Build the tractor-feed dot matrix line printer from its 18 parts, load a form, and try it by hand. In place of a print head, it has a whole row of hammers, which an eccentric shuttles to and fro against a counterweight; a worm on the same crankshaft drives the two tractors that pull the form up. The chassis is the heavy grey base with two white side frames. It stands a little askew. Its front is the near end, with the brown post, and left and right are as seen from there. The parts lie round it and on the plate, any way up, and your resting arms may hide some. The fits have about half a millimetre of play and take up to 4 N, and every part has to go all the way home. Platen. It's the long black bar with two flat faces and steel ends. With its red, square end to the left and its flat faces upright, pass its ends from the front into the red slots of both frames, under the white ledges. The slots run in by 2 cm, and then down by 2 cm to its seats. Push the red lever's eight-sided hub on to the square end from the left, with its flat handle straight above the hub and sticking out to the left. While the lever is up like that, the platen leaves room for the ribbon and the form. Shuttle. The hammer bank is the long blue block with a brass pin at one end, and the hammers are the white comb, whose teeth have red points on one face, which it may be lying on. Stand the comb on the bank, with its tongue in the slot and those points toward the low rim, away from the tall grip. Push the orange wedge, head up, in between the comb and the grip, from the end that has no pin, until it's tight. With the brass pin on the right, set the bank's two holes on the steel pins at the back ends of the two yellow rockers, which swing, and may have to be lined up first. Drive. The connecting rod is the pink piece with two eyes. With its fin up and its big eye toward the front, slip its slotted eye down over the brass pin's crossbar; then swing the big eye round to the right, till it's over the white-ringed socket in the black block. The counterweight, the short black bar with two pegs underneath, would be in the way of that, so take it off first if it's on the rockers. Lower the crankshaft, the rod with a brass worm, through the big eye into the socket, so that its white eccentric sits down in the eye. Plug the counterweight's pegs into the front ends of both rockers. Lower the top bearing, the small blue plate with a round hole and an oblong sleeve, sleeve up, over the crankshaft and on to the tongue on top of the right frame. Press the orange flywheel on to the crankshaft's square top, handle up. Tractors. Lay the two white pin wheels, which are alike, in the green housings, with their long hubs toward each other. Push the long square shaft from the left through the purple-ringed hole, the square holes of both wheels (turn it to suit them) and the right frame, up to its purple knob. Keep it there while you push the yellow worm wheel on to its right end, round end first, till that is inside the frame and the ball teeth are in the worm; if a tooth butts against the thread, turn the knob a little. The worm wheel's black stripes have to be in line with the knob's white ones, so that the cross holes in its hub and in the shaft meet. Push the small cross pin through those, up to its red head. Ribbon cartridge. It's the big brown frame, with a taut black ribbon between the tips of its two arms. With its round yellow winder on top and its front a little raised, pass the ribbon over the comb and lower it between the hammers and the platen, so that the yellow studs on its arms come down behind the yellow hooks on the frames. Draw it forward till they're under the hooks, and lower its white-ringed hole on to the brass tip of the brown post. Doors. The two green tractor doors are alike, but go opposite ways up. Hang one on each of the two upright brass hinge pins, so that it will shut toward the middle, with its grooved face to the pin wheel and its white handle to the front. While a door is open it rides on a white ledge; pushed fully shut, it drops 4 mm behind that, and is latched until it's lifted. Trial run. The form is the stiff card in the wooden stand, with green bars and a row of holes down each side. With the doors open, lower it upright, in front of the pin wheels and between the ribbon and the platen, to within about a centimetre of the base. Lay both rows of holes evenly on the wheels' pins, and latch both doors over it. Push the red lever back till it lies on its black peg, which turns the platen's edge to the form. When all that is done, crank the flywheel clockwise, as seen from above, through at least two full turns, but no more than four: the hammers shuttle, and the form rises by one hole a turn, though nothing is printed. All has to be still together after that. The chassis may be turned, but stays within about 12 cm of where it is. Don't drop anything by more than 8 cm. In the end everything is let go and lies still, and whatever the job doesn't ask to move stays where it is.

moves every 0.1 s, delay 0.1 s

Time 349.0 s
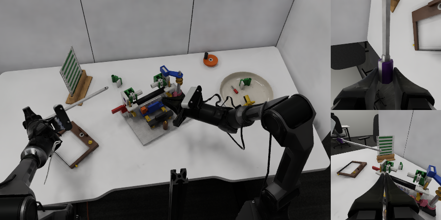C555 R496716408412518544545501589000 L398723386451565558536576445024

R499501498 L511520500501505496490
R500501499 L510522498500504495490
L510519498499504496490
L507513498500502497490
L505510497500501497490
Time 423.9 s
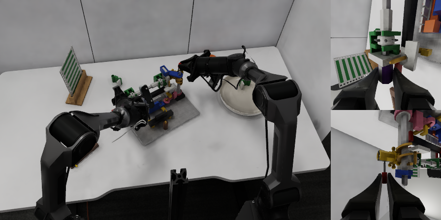C555 R512726453424549542453502412009 L458737419458565564535576446024

R495492498
R495492498 L502499501
R496492498
R496492499
R496493499 L502499501
R496493500
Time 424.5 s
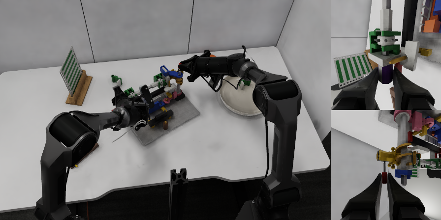C555 R512726453424549542453502412009 L458737419458565564535576446024

R496494500 L502499501
R497494500 L502499501
R498495500 L502499501
R498495501
R498495500 L502499501
R498495500
R499496500 L502499501
R499496500 L502499501
R499496500 L502499501
R499496500 L502499501
R499497501
R499498501 L502499501
hold
L502499501
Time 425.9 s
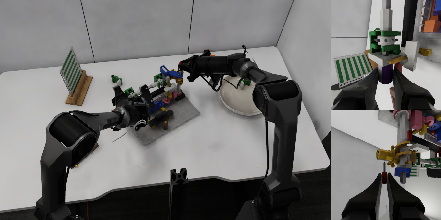C555 R512725453423548542453502412009 L458737419458565564536576446024

L502499501
L502499501
hold
L502499501
R500500500499500498492
R500499500498500497492
R501500500497501496492
R502501500497501495492 L502499501
R502501501498502495492
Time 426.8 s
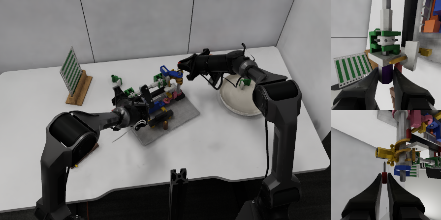C555 R511725453424550541453501412009 L458737419458565564536576446024

R503501502498502494492
R504500503499502495492
R504500504499503495492
R504500504500503496492
R503500504500502497492
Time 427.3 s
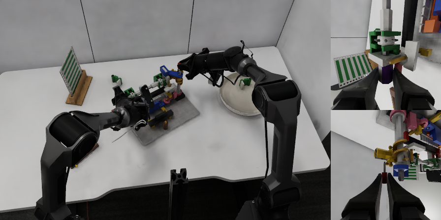C555 R511725452427556539453500412009 L458737419458565564536576446024

R503503503 L502499501
R503506504 L502499501
R503508503
R502509502 L502499501
R502510502
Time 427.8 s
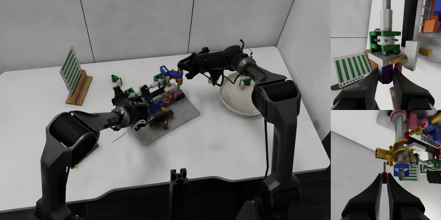C555 R511724453428557539453501412009 L458737419458565564536576446024

R502512501 L502499501
R502513501
R503512500
R503512500
R502511500
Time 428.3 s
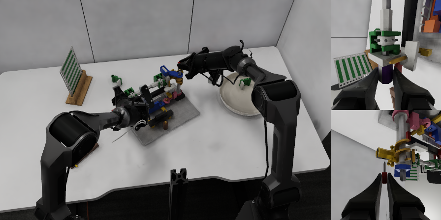C555 R511725453428556540453502412009 L458737419458565564536576446024

R502511500
R503511500 L502499501
R502509500 L502499501
R501505500 L502499501
R502505500 L502499501
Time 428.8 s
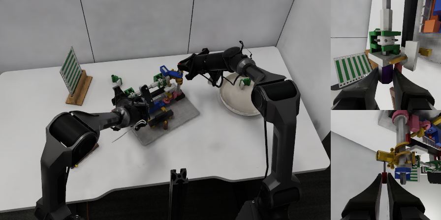C555 R511726453428557540453502412009 L458737419458565564536576446024

R501505500
R501505500 L502499501
R501504500 L502499501
R501504500
R501504500 L502499501
R501504500
R501503500
R501503500 L502499501
R501503500
R501503500
R501503500
R501503500 L502499501
R500502500 L502499501
R500502500 L502499501
R500502500 L502499501
R501502500 L502499501
R501502500 L502499501
L502499501
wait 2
L502499501
hold
R500494499
R500487499
R500488500 L502499501
R500489499 L502499501
R499489499
R499489499
